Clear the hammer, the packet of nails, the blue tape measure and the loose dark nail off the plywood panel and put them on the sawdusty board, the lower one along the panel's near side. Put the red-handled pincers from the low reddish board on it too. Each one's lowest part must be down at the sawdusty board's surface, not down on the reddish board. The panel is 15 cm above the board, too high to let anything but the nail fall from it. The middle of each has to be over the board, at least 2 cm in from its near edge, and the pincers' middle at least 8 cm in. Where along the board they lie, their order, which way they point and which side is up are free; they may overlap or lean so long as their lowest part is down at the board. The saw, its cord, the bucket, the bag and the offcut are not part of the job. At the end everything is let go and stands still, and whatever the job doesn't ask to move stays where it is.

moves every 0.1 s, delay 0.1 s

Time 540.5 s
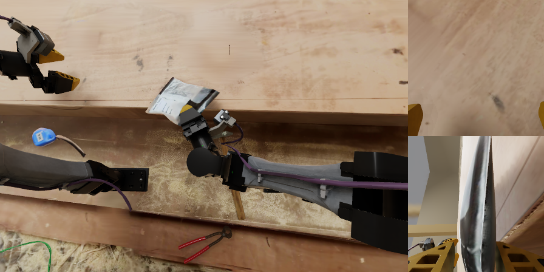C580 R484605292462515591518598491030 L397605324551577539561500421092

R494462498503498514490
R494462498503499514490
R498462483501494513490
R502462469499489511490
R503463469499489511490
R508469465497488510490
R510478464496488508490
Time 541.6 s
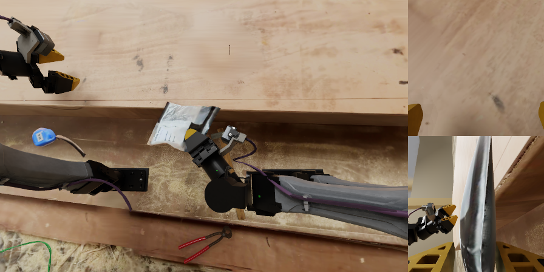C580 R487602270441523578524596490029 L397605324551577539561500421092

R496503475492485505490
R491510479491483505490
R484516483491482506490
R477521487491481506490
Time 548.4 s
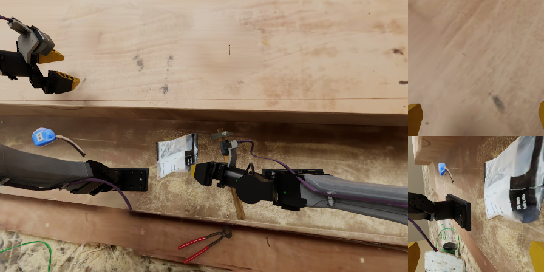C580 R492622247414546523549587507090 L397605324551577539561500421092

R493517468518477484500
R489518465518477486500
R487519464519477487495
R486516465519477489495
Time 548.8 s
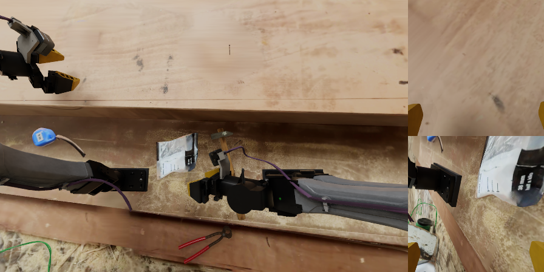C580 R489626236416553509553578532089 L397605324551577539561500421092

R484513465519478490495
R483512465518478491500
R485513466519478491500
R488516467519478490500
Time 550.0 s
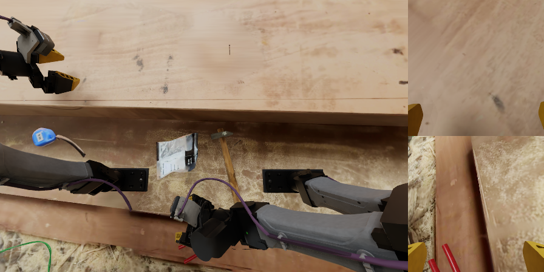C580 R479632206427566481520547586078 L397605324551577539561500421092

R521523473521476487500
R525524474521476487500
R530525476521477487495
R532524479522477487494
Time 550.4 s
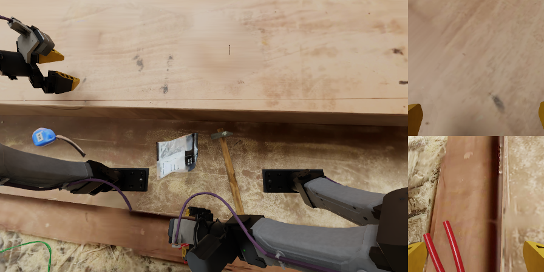C580 R482635196436573475501533595077 L397605324551577539561500421092

R536522482522477488495
R537521485522478488500
R530518494518484490500
R528516498517487491500
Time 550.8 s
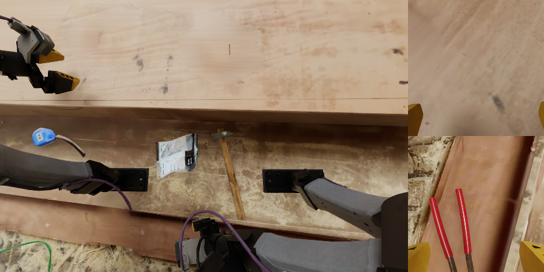C580 R492639187448581472477519596072 L397605324551577539561500421092

R526514500517488492500
R527513498516488492500
R523511499515490493500
R519509503514492494500
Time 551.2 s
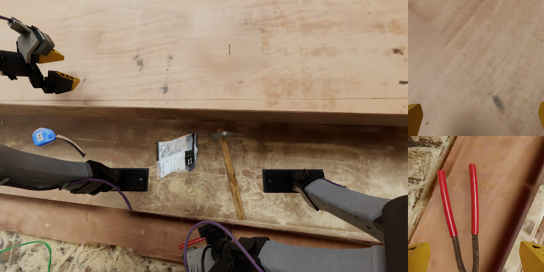C580 R498641184454584472467513594072 L397605324551577539561500421092

R516508504513494494500
R515508505513494495500
R515507505513495495500
R515507506513495495500
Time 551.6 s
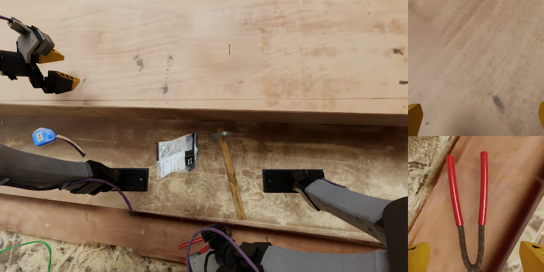C580 R501642183458586472460510591072 L397605324551577539561500421092

R515507506513495496500
R512506508512497496500
R509506509511498497500
R506505510510500497500
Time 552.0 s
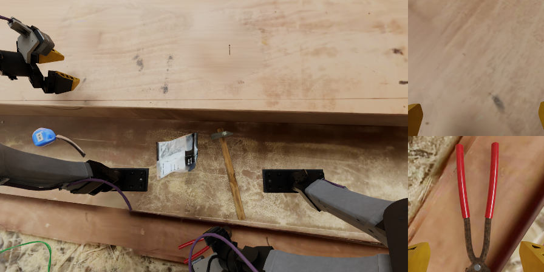C580 R504643181461588473456508589072 L397605324551577539561500421092

R505504510510500497500
R505505510510500497500
R505504510510500497500
R505505510510501497500
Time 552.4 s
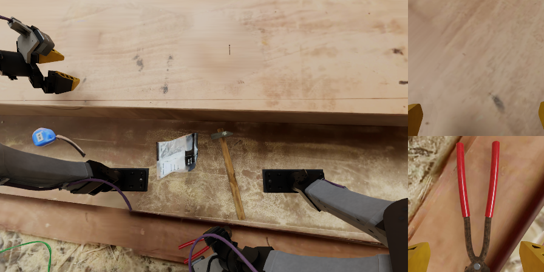C580 R504643181461588473455508589072 L397605324551577539561500421092

R505505510509501497500
R505505510509501497500
R505505510509501497500
R505505510509501497500
R505505510509501497500
R505505510509501497500
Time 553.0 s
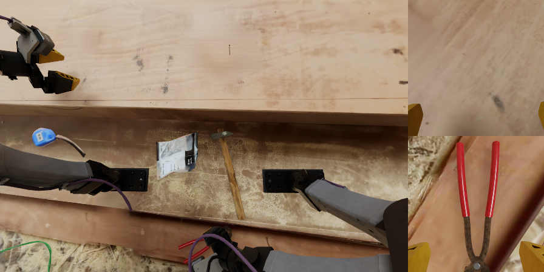C580 R504642182461588473455507589072 L397605324551577539561500421092

R506506510509501497500
R507507509507500497500
R507507508506500497500
R506506507505500497500
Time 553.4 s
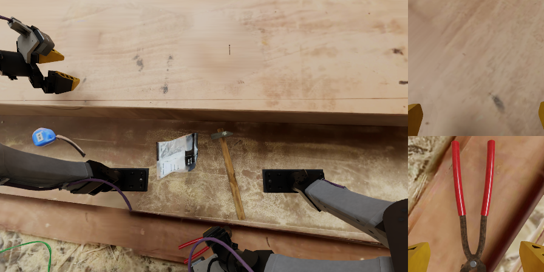C580 R504642183461589477456504590072 L397605324551577539561500421092

R506506506504500497500
R505506505503500497500
R505505504503500498500
R505505504503500498500
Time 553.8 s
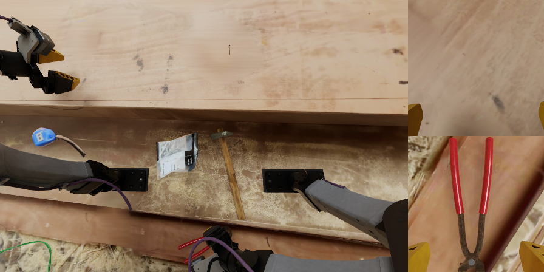C580 R505642183461590478456503590072 L397605324551577539561500421092

R505505504503500498500
R505505505503500497500
R505505505503500497500
R504505504503500498500
R503504504502500498500
R503504503
R503504503
R500516498
R497527492
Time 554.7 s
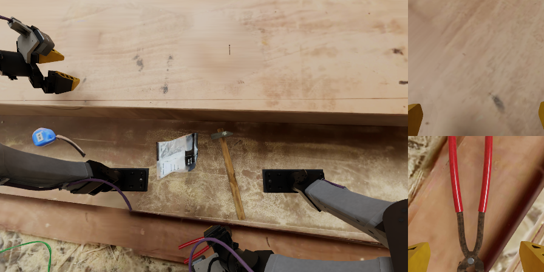C580 R505643183462590479456502590072 L397605324551577539561500421093

R494533490
R491527488
R487519489497502504500
R486516489496502504500
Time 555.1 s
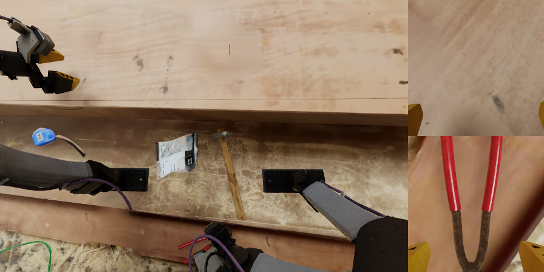C580 R506655182467593483455500589072 L397605324551577539561500421093

R487518490497502504500
R488519492497502503500
R490513493497502503500
R492505495497502503500
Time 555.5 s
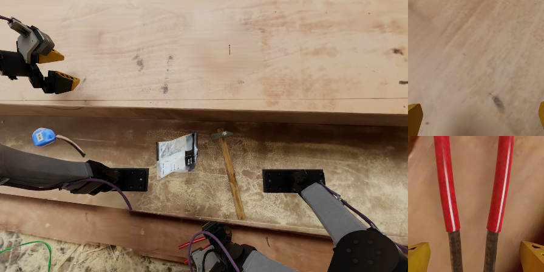C580 R503661181465592482455501589072 L397605324551577539561500421093

R495501497498502502460
R497501499499502501460
R497502500499502501460
R498502499499502500462
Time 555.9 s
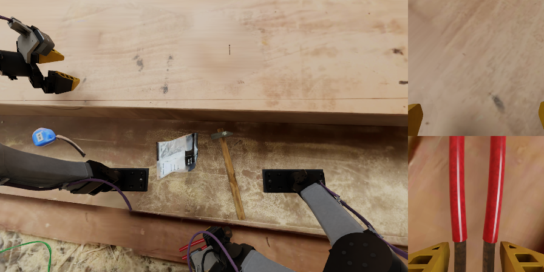C580 R502661180464591481455501589038 L397605324551577539561500421093

R498502499499502500463
R498502499499502500463
R501488501
R504474502
R507458503
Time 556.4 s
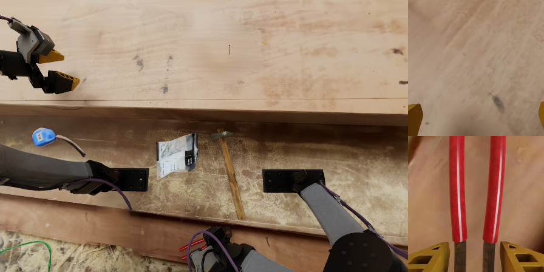C580 R503661180464591481455500589038 L397605324551577539561500421093

R509443504
R505435501497501503490
R502434498495501505490
R499451497496501504490
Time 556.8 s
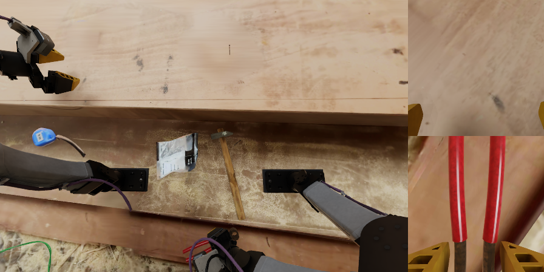C580 R507648183467593483455500589038 L397605324551577539561500421093

R498467497497501504490
R497479497497501503490
R495482496497501504490
R493480494495502505490
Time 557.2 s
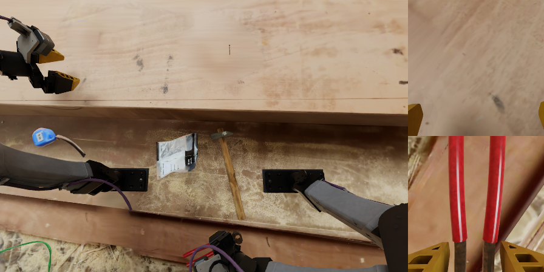C580 R508644184468594485455500589038 L397605324551577539561500421093

R491479493495502506490
R491479492495502506490
R491479492495501506490
R490479492495501506490
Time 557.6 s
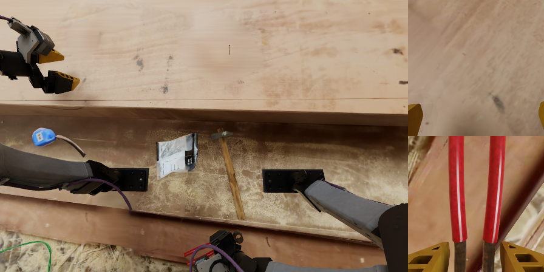C580 R509645184469594485455500590038 L397605324551577539561500421093

R490479492495501506490
R489479492494501506490
R489479492494501507490
R489479492494501507490
R489479492494501507490
R489479492494501507490
R489479492494501507490
R490480492495501506490
R491484493496501505490
R493490495497501504490
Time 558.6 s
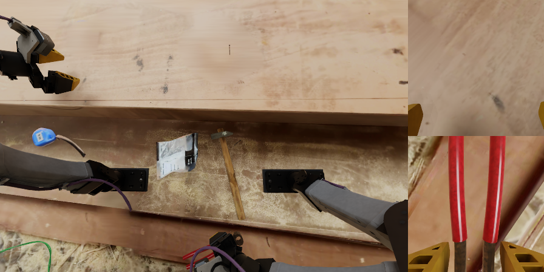C580 R508641183466592482456501590038 L397605324551577539561500421093

R494494496498501502490
R495495497498501502490
R495495497498501502490
R495495496498501502490
R495495496498501502490
R495495496498501502490
R491495511498502502490
R487494526498504502490
R488495527499503502490
R490499536499503501490
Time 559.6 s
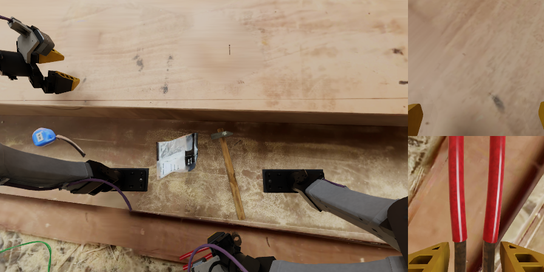C580 R504638187462591482460501592038 L397605324551577539561500421093

R495505539500501499490
R496508544500501498490
R494506546500501499490
R494504543499500500490
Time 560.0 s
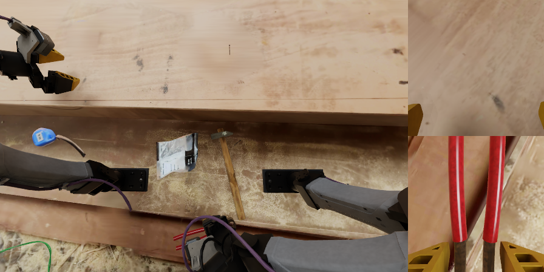C580 R500638201461591487467500594038 L397605324551577539561500421093

R494504540499499500490
R494504539498499499490
R494504538498498499490
R495505538498498499490
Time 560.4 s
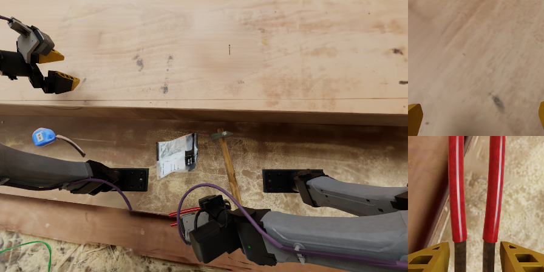C580 R496638216460591490473499596038 L397605324551577539561500421093

R495508537498498499490
R496511532497498499490
R498511520497496499490
R500520507496495499490
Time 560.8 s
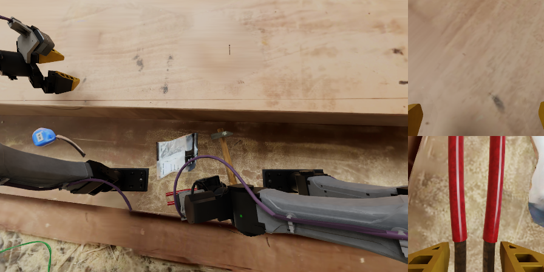C580 R494638229459591493478498597038 L397605324551577539561500421093

R501527498496494499490
R502532495496494499490
R505529496496496498490
R504526497496497498490
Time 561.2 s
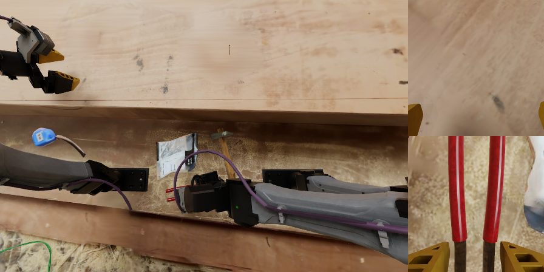C580 R494643230460591491475498597038 L397605324551577539561500421093

R502522497496497499490
R501522497496497499490
R504524497496497498490
R506524496496497498490
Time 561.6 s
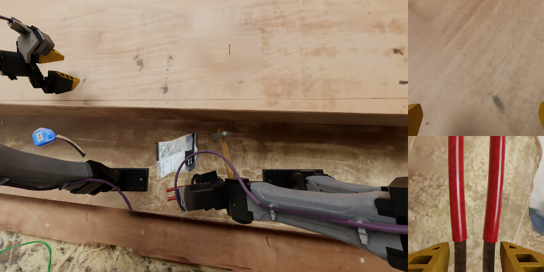C580 R493645230459591491475498597038 L397605324551577539561500421093

R506524496496497498490
R507522496496497498490
R506518497496497498490
R506516496496497498490
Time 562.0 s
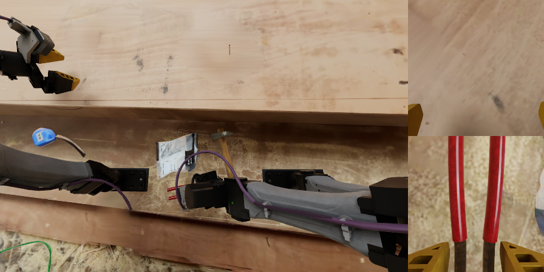C580 R493648230459591491475498597038 L397605324551577539561500421093

R506515497496498498490
R507515497496498497490
R508515497496498497490
R508516497496498497490
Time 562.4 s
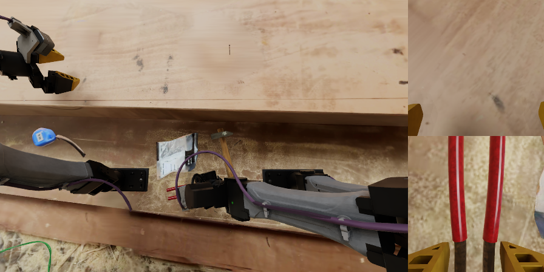C580 R492647230458590491474498597038 L397605324551577539561500421093

R508516497496498497490
R508516497496498497490
R509516497496498496490
R509516497496498496490
R509514497497498497490
R506510497497498498490
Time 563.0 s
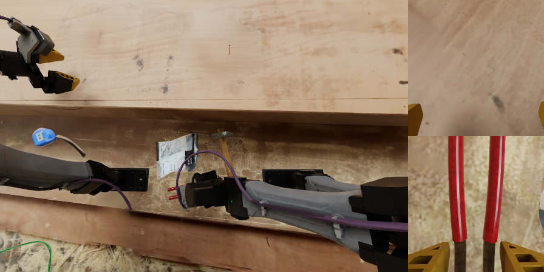C580 R493649230459591490474499597038 L397605324551577539561500421093

R505509497498498498490
R505508497498498498490
R505508497498498498490
R505508497498498498490
R504508497498498498490
R504508497498498498490
R504507498498498498490
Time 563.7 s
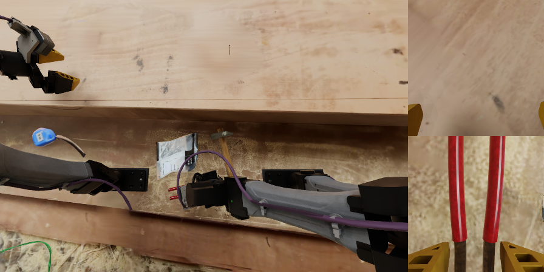C580 R494650229459591490474500597038 L397605324551577539561500421093

R504506498498498499490
R504506498498498499490
R504506498
R504506498
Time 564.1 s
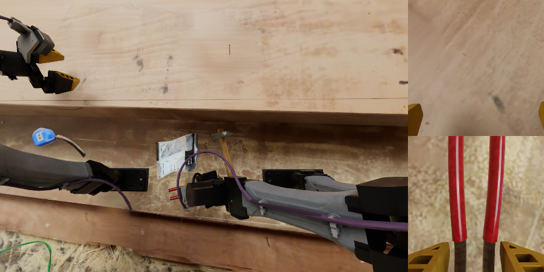C580 R494650229459591489474500596038 L397605324551577539561500421093

R504506499498499499523
R504506499498499499523
R504506499498499499521
R509508499499499496500
